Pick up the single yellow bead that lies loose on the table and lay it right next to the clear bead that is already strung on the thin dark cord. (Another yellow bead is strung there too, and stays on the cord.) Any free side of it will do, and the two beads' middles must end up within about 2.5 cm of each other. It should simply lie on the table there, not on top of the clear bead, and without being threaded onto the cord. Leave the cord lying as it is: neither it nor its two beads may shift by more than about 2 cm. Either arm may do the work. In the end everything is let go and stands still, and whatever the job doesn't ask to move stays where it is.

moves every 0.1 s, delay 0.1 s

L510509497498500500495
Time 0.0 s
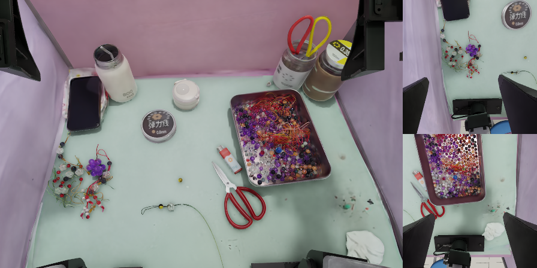C563 R559568306497587549600501505087 L428569303498587549600499506087

L521518495495500500495
L529524492493499500489
L530522490495498501492
L529520489496496501495
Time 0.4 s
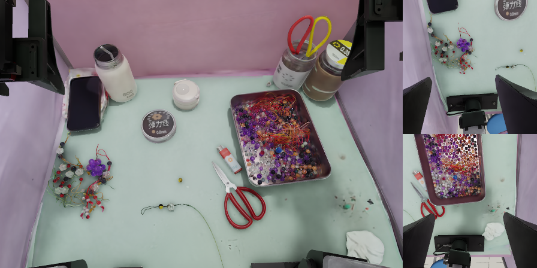C563 R559568306497587549600501505087 L436577302502591541600497503078

L519510491499496501500
L519511491498495501492
L522515492498496502492
L528521490496497502495
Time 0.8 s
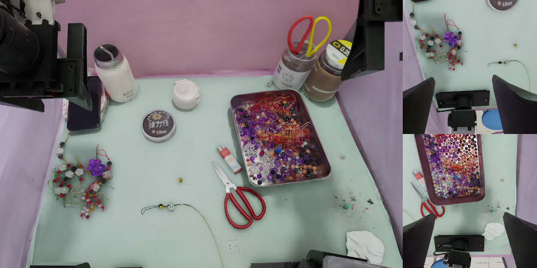C563 R559568306497587549600501505087 L444584300501594534600497504070

L518514493498496501500
L518514493498495501492
L521517494497496501492
L528524491495497501495
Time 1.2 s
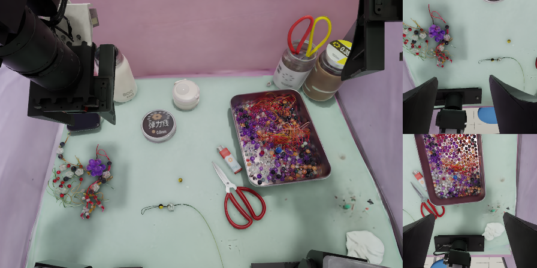C563 R559568306497587549600501505087 L453591297501596528600498504062

L519517495497496501500
L519520495496496501492
L521524496495496502492
L527530494493497502495
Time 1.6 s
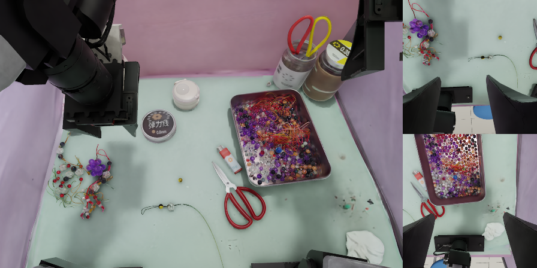C563 R559568306497587549600501505087 L461597295501597523600498505055

L519523496494497502500
L518523495495497501492
L521525495495497501492
L527532493493498501495
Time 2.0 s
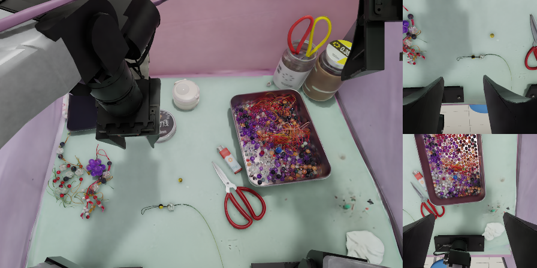C563 R559568306497587549600501505087 L469605293500599516600499506047

L519524494494498501500
L518525494494497500491
L521527494494497499492
L525533492492498499495
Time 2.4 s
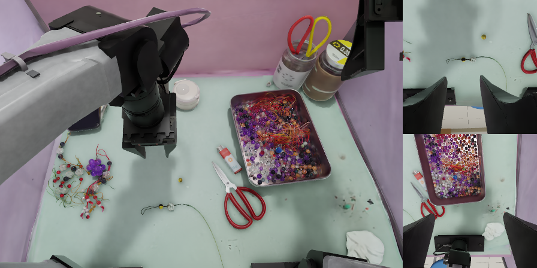C563 R559568306497587549600501505087 L475614292499599510600500507039

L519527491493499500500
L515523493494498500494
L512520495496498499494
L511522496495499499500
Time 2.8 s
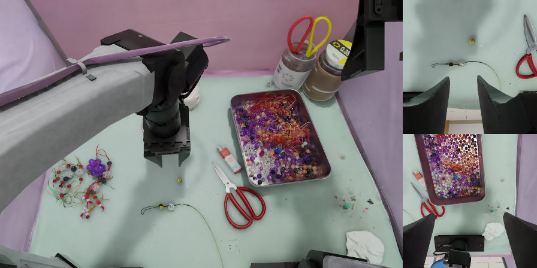C563 R559568306497587549600501505087 L481622291499600503600500508033

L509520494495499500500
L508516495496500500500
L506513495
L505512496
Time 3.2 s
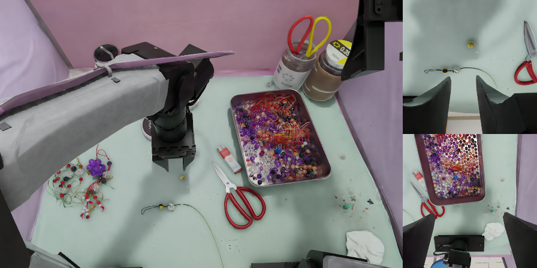C563 R559568306497587549600501505087 L483628290499600500600501508031

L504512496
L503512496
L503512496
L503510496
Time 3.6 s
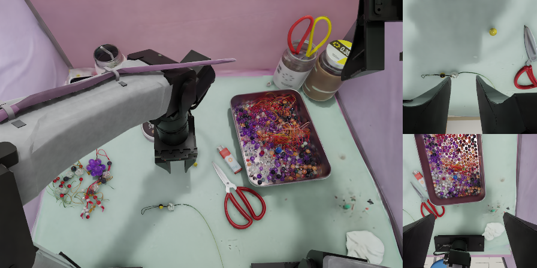C563 R559568306497587549600501505087 L484631290499600500600501509031

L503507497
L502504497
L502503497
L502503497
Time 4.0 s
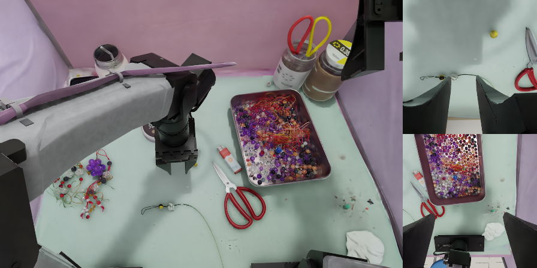C563 R559568306497587549600501505087 L484632290499600499600501509031

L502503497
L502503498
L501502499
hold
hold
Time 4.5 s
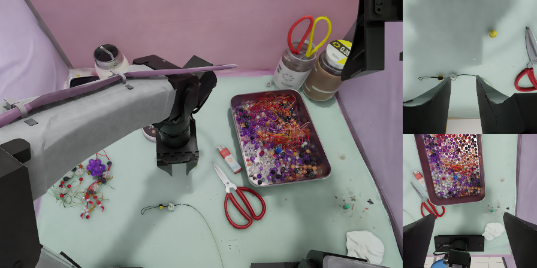C563 R559568306497587549600501505087 L484633289499600499600501508031

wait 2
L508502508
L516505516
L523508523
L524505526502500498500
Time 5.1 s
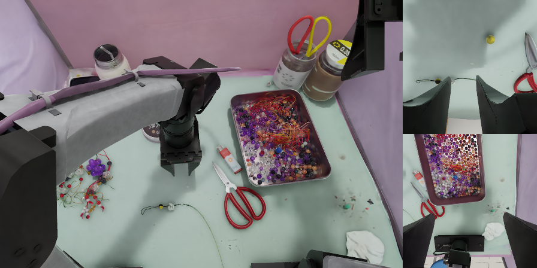C563 R559568306497587549600501505087 L486636291498600496600503508031

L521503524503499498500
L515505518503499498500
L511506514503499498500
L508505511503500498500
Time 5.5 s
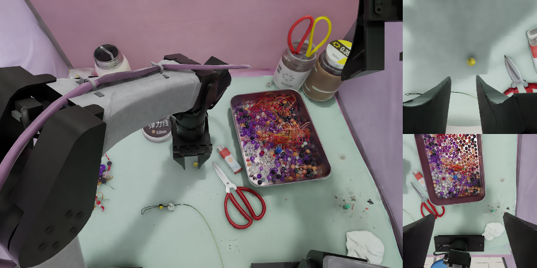C563 R559568306497587549600501505087 L491640296498600496600502508031

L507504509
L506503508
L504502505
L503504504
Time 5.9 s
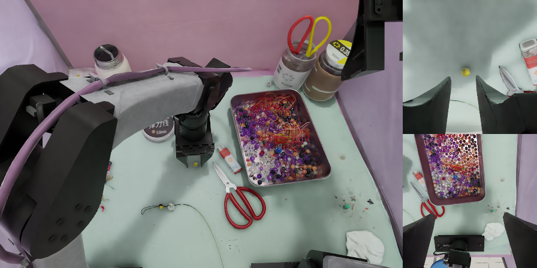C563 R559568306497587549600501505087 L493642297499600498600501508031

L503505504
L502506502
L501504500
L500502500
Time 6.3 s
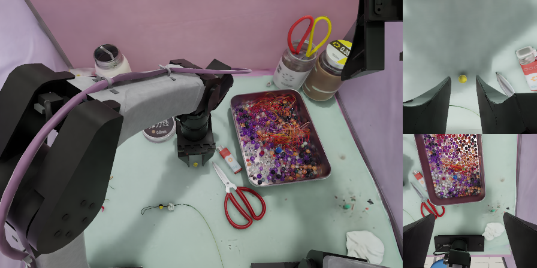C563 R559568306497587549600501505087 L493644298500600499600500508031

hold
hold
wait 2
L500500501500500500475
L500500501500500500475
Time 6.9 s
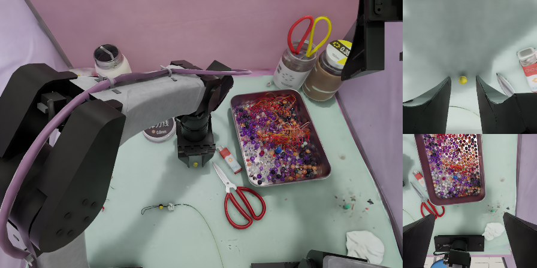C563 R559568306497587549600501505087 L493644298499600499600501508024

L500500501500500500489
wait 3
L500494500
L499489499
L496481495
